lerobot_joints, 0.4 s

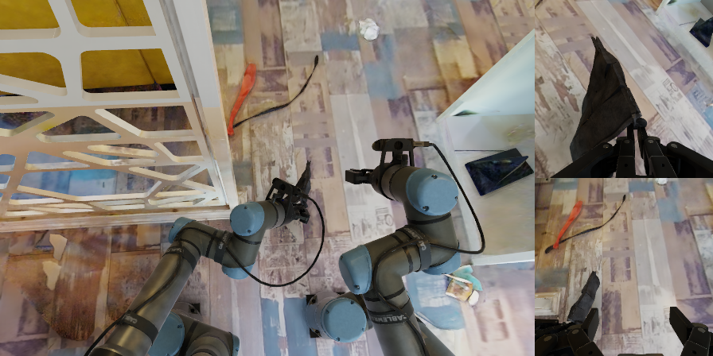R joints -74 -54 -112 -79 83 16, 370 -318 350, 46 -2 -89, -3 -100 1, 88. L joints -114 -81 -132 -27 65 1, 331 -164 152, 25 -58 -78, -57 -74 37, 9. Camera 103 -1 1144, 32 -6 -95, -7 -100 4
{"right_j1.pos": -74.0, "right_j2.pos": -54.4, "right_j3.pos": -111.9, "right_j4.pos": -79.1, "right_j5.pos": 82.7, "right_j6.pos": 15.9, "right_grip.pos": 100, "left_j1.pos": -113.6, "left_j2.pos": -81.2, "left_j3.pos": -132.3, "left_j4.pos": -27.5, "left_j5.pos": 65.3, "left_j6.pos": 0.6, "left_grip.pos": 10}

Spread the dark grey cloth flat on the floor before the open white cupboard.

{"right_j1.pos": -74.0, "right_j2.pos": -54.4, "right_j3.pos": -111.9, "right_j4.pos": -79.1, "right_j5.pos": 82.7, "right_j6.pos": 15.9, "right_grip.pos": 100, "left_j1.pos": -122.5, "left_j2.pos": -96.0, "left_j3.pos": -128.3, "left_j4.pos": -4.1, "left_j5.pos": 70.6, "left_j6.pos": -24.5, "left_grip.pos": 0}
